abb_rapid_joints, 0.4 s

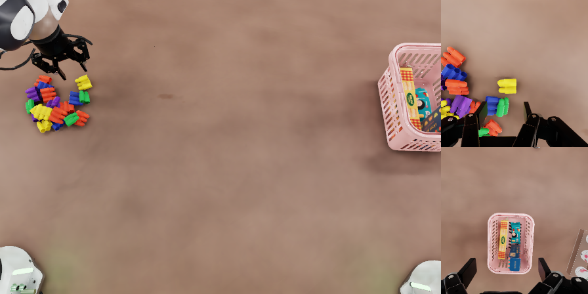R joints -1 2 -1 -89 -1 90 -4, 564 -544 459, -1 -2 -100, 6 -100 2, 91. L joints -1 17 -10 -127 1 144 -36, 542 430 91, 0 -4 -100, 42 -91 4, 58. Camera -2 0 892, 38 1 -93, 3 -100 0
T_ROB_R: MoveAbsJ [-0.8,2.2,-1.4,-88.5,-0.9,90.2,-4.2], vmax, fine, tool0;
T_ROB_R: g_MoveTo 90.8;
T_ROB_L: MoveAbsJ [-0.8,16.7,-10.0,-127.1,1.3,143.7,-35.9], vmax, fine, tool0;
T_ROB_L: g_MoveTo 58.4;

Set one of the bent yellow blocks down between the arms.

T_ROB_L: MoveAbsJ [-2.9,21.8,-7.9,-124.0,5.8,145.1,-40.0], vmax, fine, tool0;
T_ROB_L: g_MoveTo 58.7;
